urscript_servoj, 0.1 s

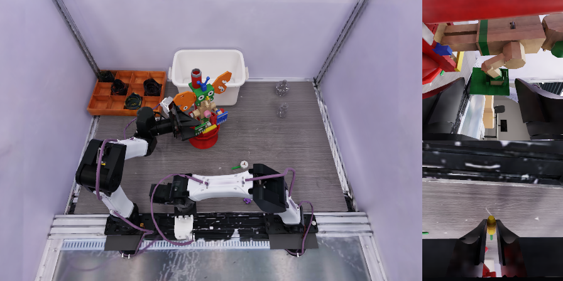R joints 83 119 95 -66 -1 -101, 74 95 68, -2 2 -100, -9 100 3, 15. L joints -14 98 42 50 59 -81, 324 57 199, 29 -95 -4, -7 -6 100, 83. Camera -171 7 968, 49 -1 -87, -1 -100 0
servoj([1.4479, 2.0690, 1.6649, -1.1600, -0.0143, -1.7696]) # right
rq_move(210) # right
servoj([-0.2482, 1.7099, 0.7394, 0.8812, 1.0254, -1.4098]) # left
rq_move(11) # left

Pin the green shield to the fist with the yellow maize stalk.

servoj([1.3545, 1.9852, 1.6218, -0.9802, -0.1242, -1.5359]) # right
rq_move(255) # right
servoj([-0.2486, 1.7110, 0.7437, 0.8833, 1.0279, -1.4077]) # left
rq_move(1) # left
